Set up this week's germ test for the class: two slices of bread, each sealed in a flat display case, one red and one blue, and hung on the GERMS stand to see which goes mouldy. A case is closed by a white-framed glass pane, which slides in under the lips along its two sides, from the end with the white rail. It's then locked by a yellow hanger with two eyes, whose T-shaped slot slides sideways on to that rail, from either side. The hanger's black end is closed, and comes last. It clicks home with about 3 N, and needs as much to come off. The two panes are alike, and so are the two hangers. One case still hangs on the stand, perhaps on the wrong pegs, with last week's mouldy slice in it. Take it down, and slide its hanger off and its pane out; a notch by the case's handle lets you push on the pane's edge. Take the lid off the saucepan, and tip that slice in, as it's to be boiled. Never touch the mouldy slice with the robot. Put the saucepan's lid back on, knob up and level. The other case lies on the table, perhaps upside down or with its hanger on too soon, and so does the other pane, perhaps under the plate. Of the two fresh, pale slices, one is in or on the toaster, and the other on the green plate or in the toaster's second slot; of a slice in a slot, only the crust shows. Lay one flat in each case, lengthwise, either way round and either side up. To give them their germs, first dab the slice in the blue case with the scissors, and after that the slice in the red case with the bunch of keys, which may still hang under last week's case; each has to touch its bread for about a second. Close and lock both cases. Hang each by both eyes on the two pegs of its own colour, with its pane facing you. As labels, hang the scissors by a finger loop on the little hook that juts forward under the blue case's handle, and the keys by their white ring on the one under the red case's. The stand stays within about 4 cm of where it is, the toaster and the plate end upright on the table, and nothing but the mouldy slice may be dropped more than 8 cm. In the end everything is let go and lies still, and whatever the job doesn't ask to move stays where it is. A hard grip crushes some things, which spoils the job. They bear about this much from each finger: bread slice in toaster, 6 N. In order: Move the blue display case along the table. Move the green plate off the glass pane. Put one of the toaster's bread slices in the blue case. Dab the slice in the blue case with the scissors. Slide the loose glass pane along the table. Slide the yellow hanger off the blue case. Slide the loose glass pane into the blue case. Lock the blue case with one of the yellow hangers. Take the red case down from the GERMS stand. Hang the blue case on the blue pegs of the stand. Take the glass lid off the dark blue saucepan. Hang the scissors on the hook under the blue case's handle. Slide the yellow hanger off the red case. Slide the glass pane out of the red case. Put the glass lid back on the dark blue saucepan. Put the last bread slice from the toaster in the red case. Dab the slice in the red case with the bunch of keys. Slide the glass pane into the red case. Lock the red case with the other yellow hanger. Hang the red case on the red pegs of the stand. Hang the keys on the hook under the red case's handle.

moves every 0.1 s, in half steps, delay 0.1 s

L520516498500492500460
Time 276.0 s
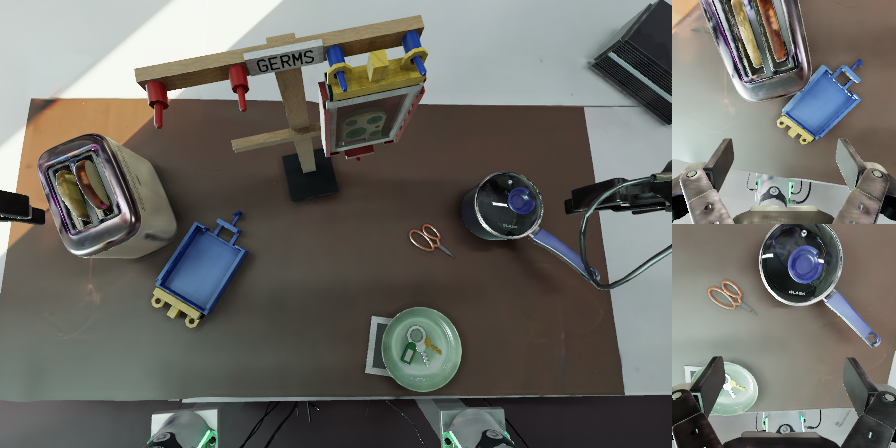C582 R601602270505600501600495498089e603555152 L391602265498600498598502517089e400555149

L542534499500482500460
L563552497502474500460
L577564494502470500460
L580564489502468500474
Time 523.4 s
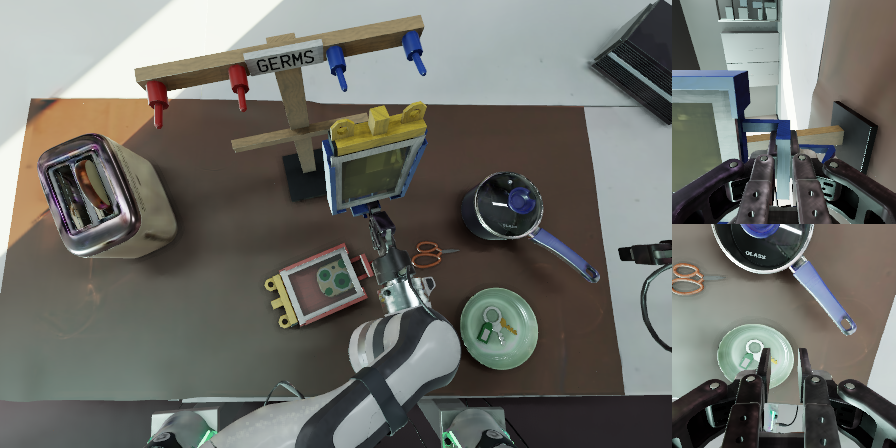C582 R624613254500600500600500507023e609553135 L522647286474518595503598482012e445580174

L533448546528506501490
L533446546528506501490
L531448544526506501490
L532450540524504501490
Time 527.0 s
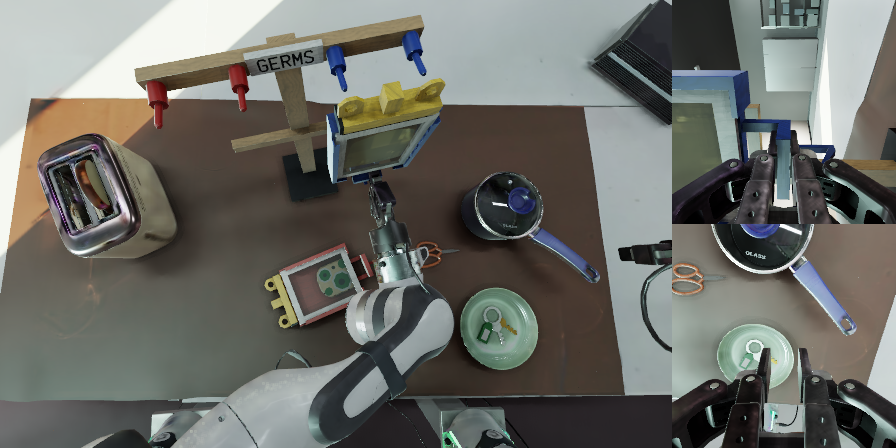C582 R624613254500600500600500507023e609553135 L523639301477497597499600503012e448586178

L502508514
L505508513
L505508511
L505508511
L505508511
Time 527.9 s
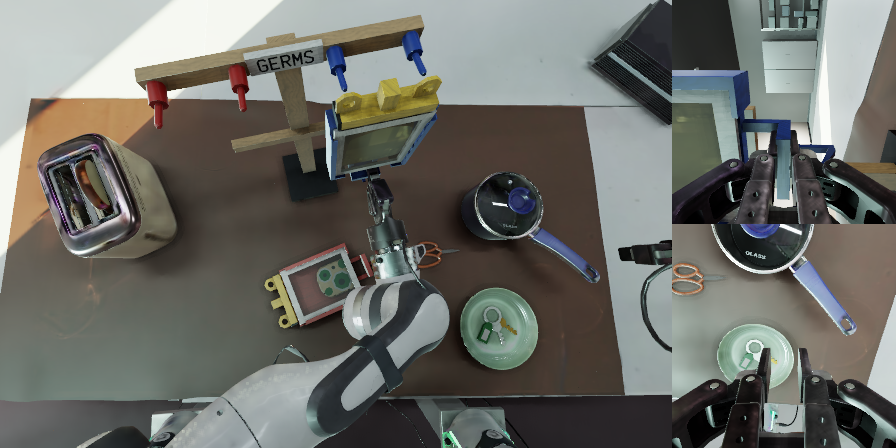C582 R624613254500600500600500507023e609553135 L522640303478498597499600502012e448587179

L504498502
hold
hold
hold
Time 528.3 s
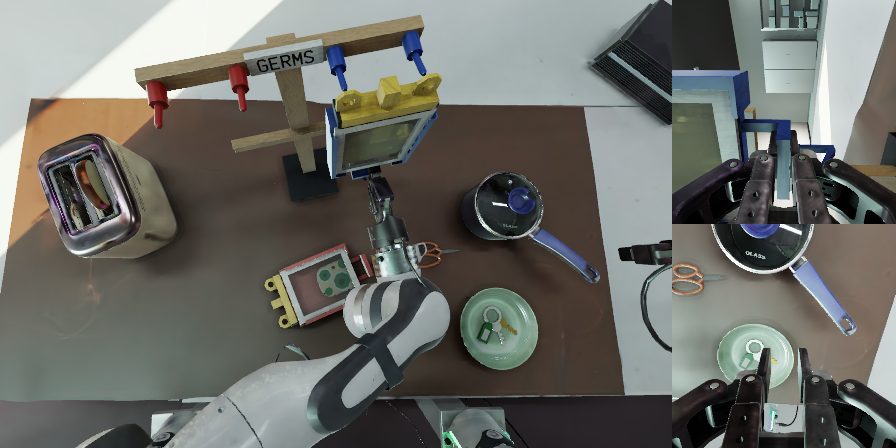C582 R624613254500600500600500507023e609553135 L523640303478497597500600503012e448587179

hold
L500500502
L499502508502500502490
L499502512
L496502516504498500490
L494504517
L494502517
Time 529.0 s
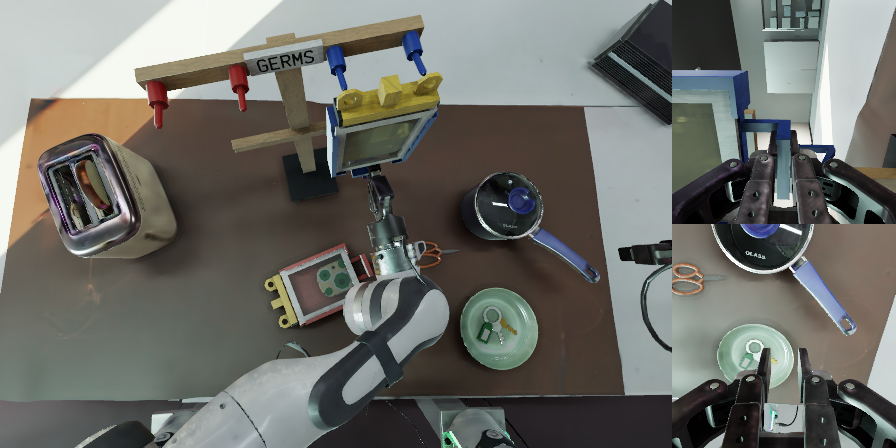C582 R624613254500600500600500507023e609553135 L523640305478496597499600504012e448588180

L494502517
L494500517
L494500519
L494502519
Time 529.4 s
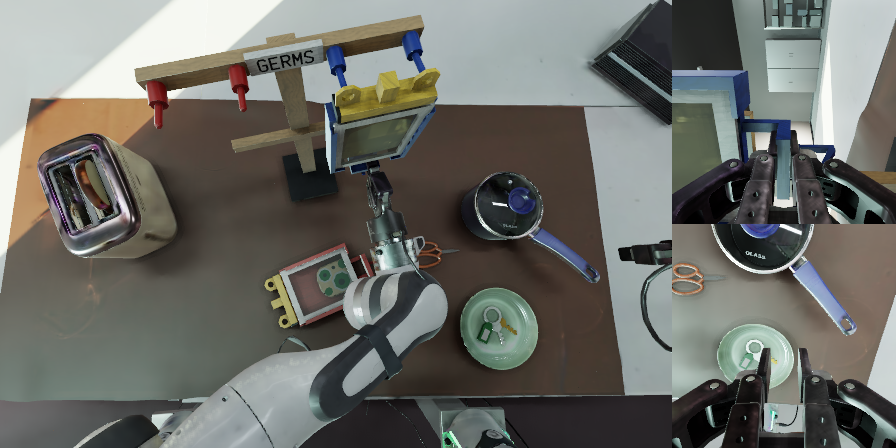C582 R624613254500600500600500507023e609553135 L522641307477495597499600504012e449590181

L494502519
L494504519
L496502520
L496502520
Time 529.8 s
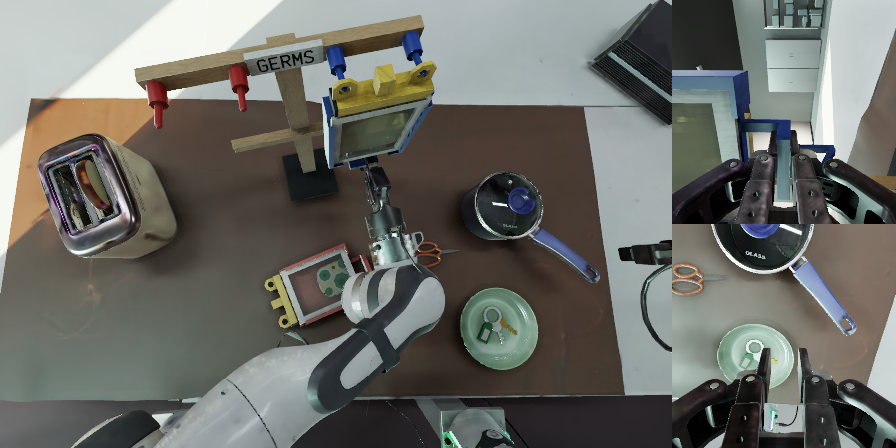C582 R624613254500600500600500507023e609553135 L521641309477495597500600505012e449591182

L496502514
L497502510
L497502506
hold
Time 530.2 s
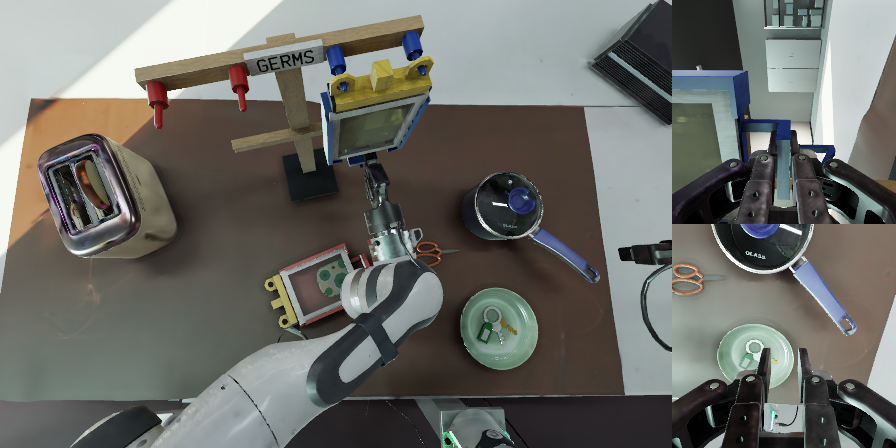C582 R624613254500600500600500507023e609553135 L521641311477495597500600505012e449592183

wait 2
L497500506
L499502508
L499502510
L499504512
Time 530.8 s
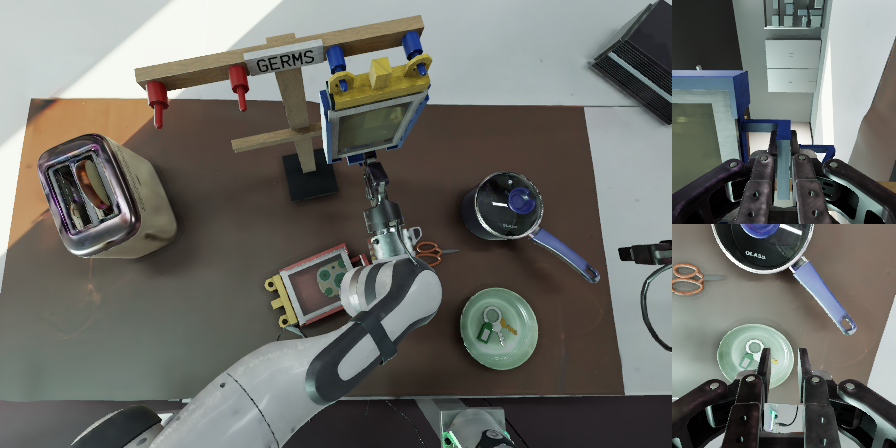C582 R624613254500600500600500507023e609553135 L521641312477496597500600505012e449592183

L499506512
L499508512
L501506510
L501502506
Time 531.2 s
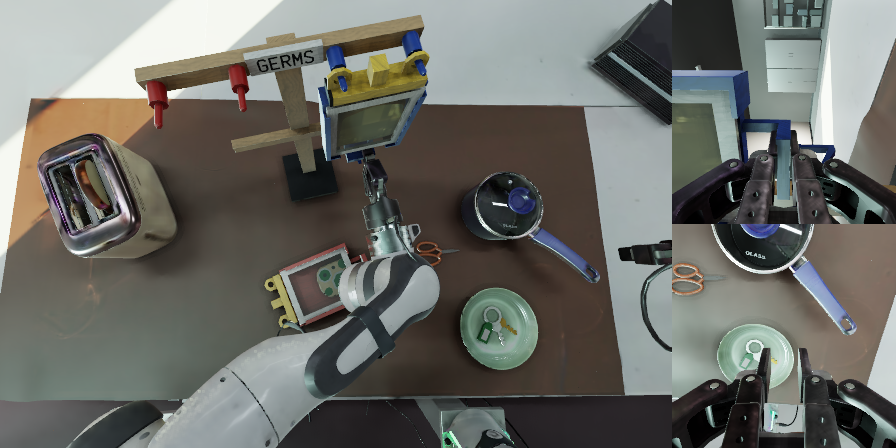C582 R624613254500600500600500507023e609553135 L520642314477496597500600505012e449593184

hold
hold
hold
hold
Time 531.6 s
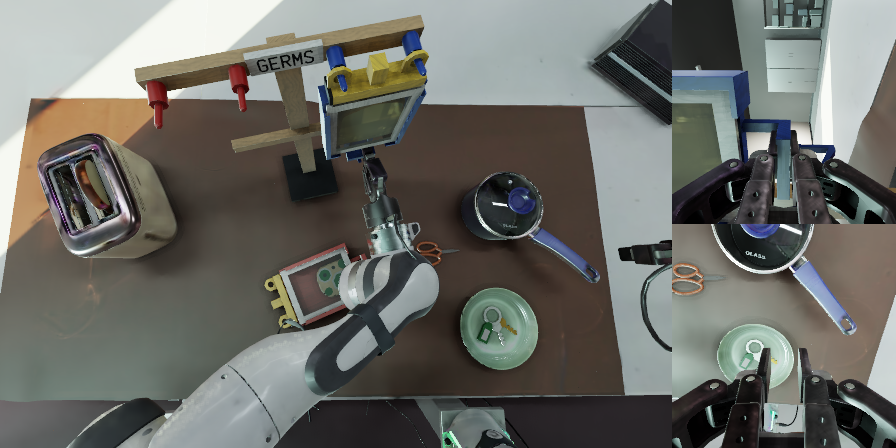C582 R624613254500600500600500507023e609553135 L520642314477495597500600505012e449594184

hold
hold
hold
hold
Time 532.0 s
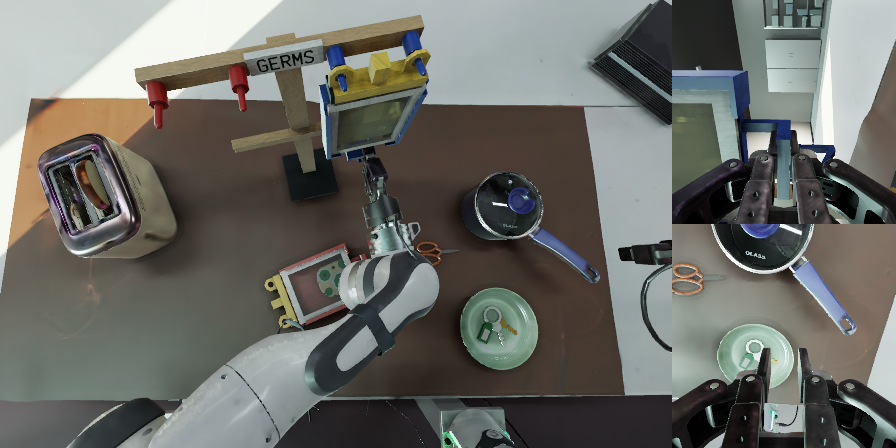C582 R624613254500600500600500507023e609553135 L520642314477495597499600505012e449594184

hold
L500502498500500502514
L500502498500500502512
L500502498500500500512
hold
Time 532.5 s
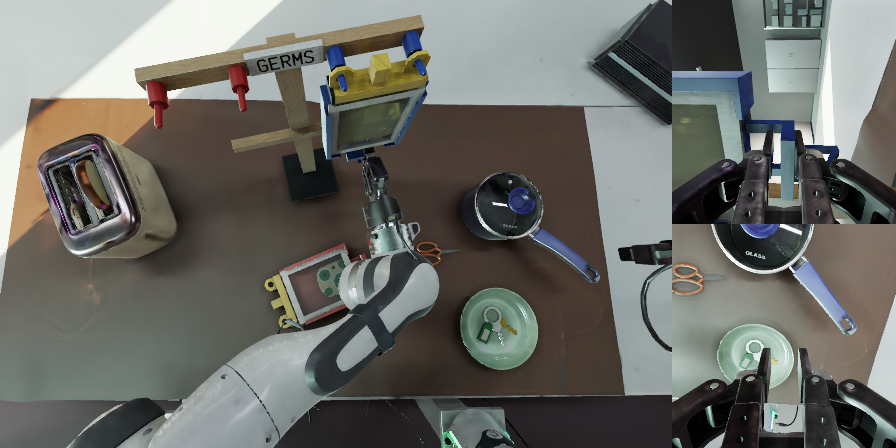C582 R624613254500600500600500507023e609553135 L520642314477495597499600505023e449594184

L498508496
L498508496
L498508496
L498506496
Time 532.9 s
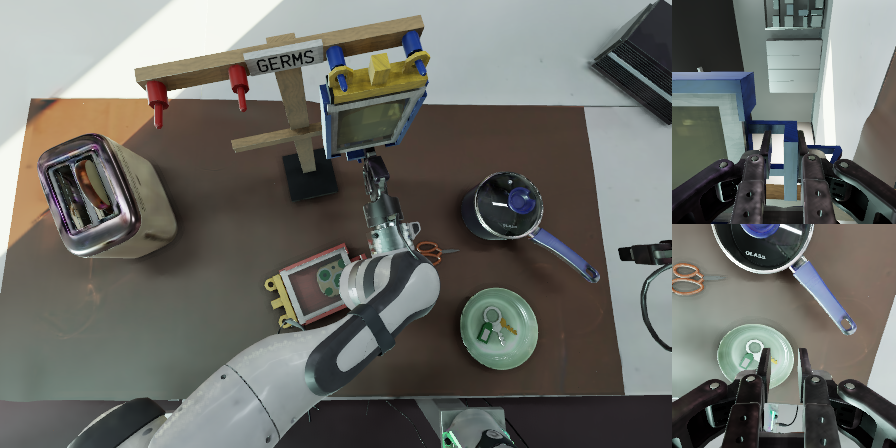C582 R624613254500600500600500507023e609553135 L521641314477495597499600505024e449594184

L498506496
L498506496
L498506496
L505508468
L510510441
L503494418497494494500
L488478404493490489500
L478464409492488485500
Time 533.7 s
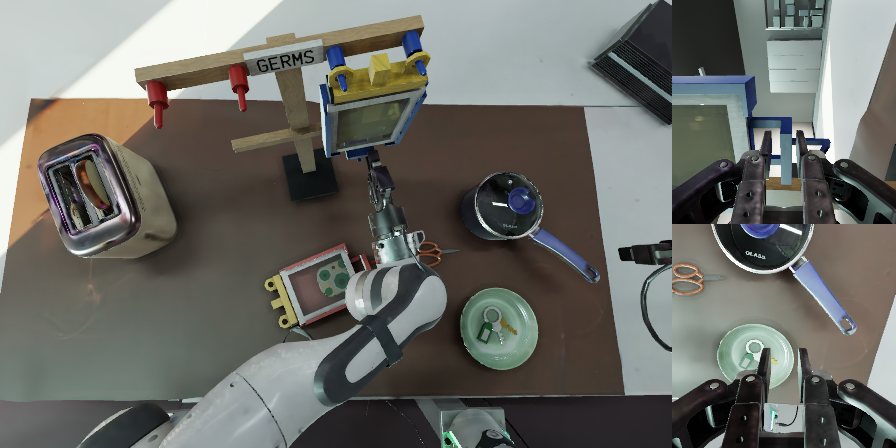C582 R624613254500600500600500507023e609553135 L524642308477495597499600505024e450592182

L450434420486482476500
L427412430483476470500
L412396436480472464500
L408390438478472461500
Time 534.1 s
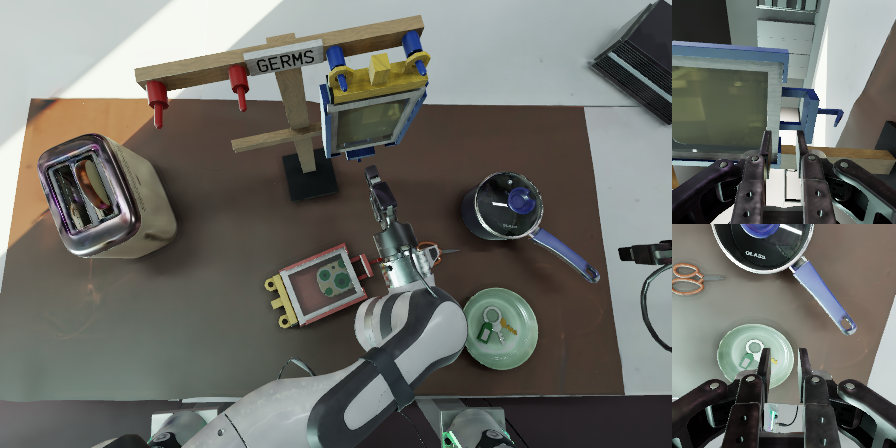C582 R624613254500600500600500507023e609553135 L520633297467503594510599500024e447584176

L416402445480476466500
L425420450481480472500
L448456464488486485500
L467486474491492493500
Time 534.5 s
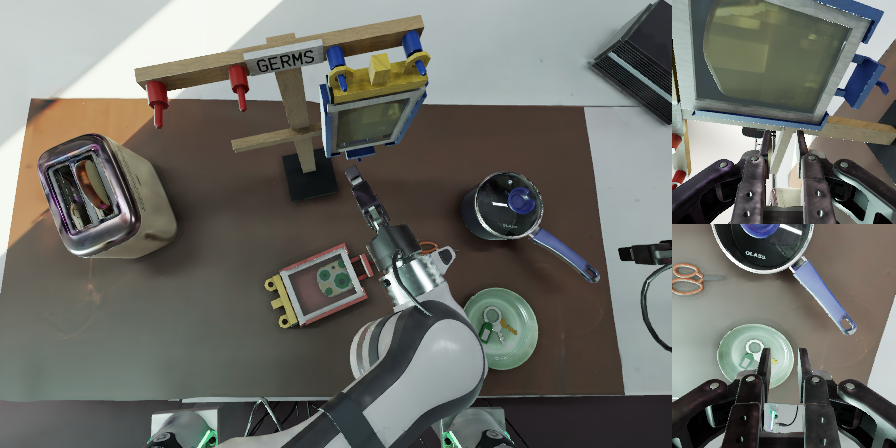C582 R624613254500600500600500507023e609553135 L510616291457518589529596495024e440574170

L480510484492496499500
L485518488494498501500
L487514491494498501500
L487510493
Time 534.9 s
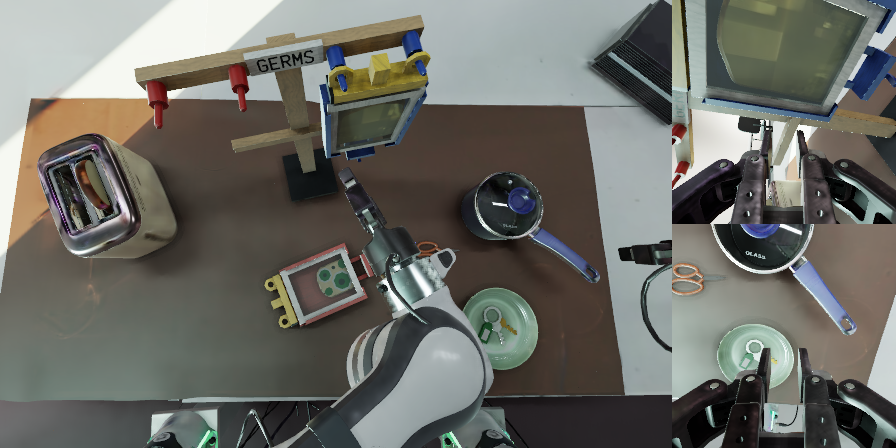C582 R624613254500600500600500507023e609553135 L508615289456520588530595494024e438572169

L490506495
L492500495
L494496495
L496496496
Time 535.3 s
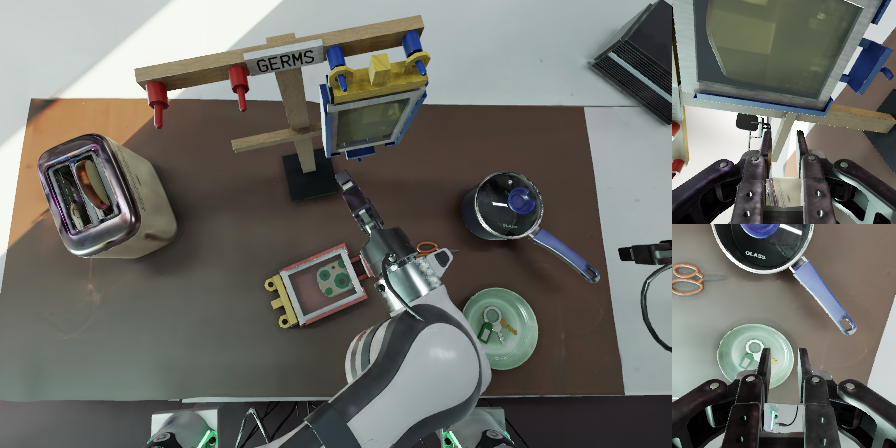C582 R624613254500600500600500507023e609553135 L507617288455521587531595493024e438572169

L498496496
hold
hold
hold
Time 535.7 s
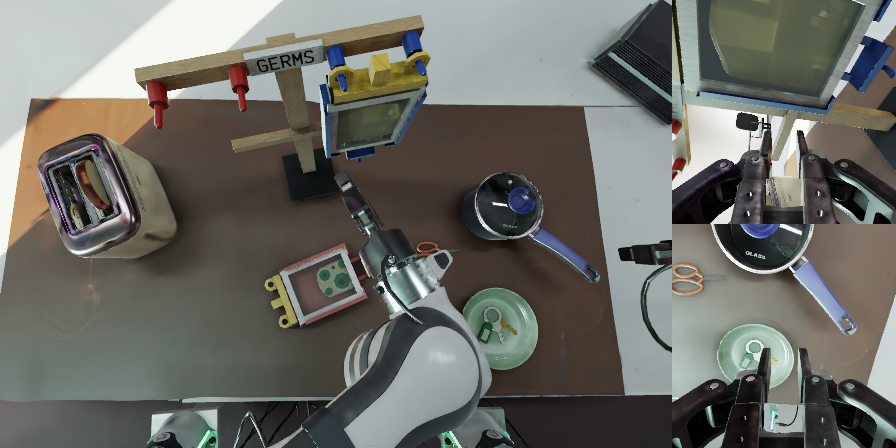C582 R624613254500600500600500507023e609553135 L506616288455521587531595492024e437571168

L496504502e498498500
L482516500494498495500e492494495
L460532496489494493500e485488490
L437548491483490488500e478478483
L413564484478486483500e466472476
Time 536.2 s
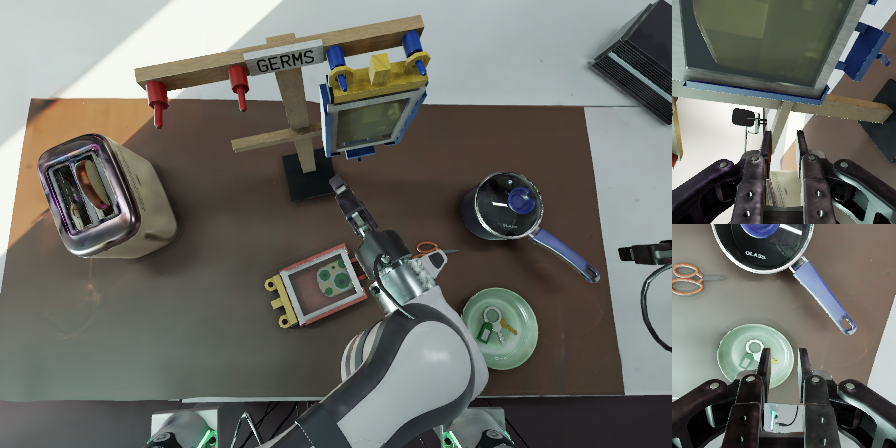C582 R624613254500600500600500507023e609553135 L503619287453526584532594489024e436570168

L390578476474480477500e457464469
L371588464471474471500e450460462
L359594450470468463500e440456455
L350598435471462455500e433454448
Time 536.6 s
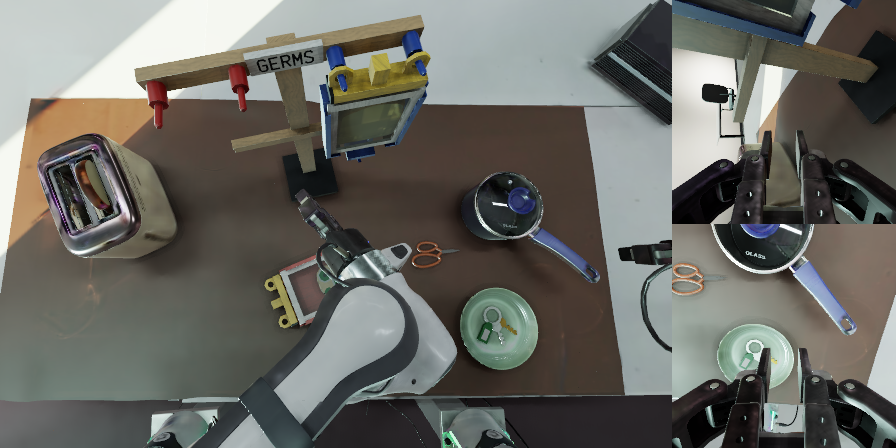C582 R624613254500600500600500507023e609553135 L486633282446545571544587478024e431566164

L350600421471456449500e428454442
L355598406472450443500e422456437
L369594395475444437500e419460435
L385586389477440435500e417464433
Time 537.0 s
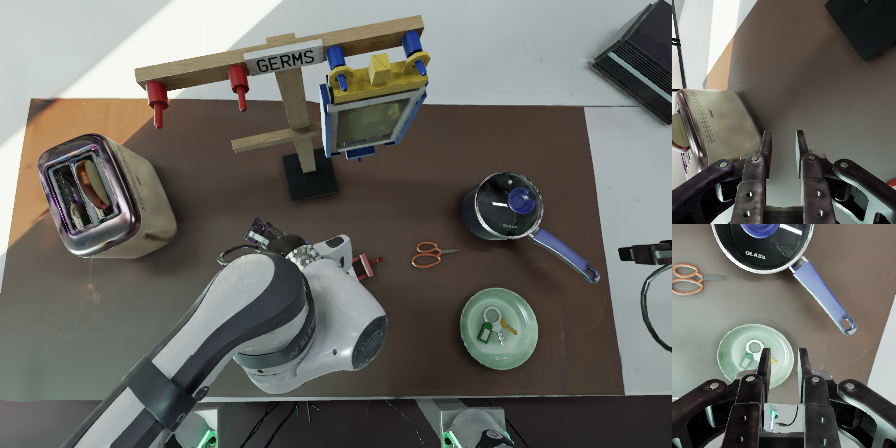C582 R624613254500600500600500507023e609553135 L460652268447574542573565478024e420559157

L403576389479436433500e417468433
L421566395483436434500e419474433
L440556401487434434500e419480435
L460546409489436438500e422484439
